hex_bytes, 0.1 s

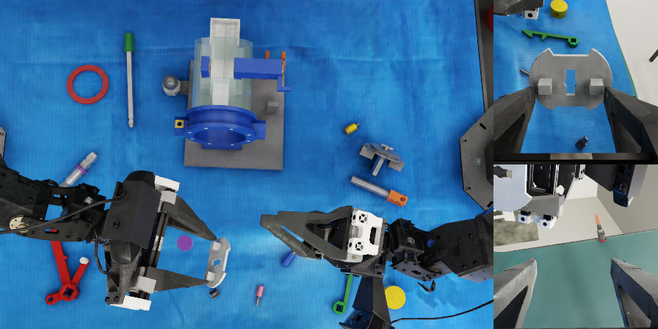R 51 572 53, -95 -25 18, 25 -97 -3, 50. L -38 606 11, 85 47 -24, -18 -18 -97, 45. Camera 809, 2 98 21, 100 -2 0

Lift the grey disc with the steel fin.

8008008008008008001F376C81E7ED7C974F7DAFFF
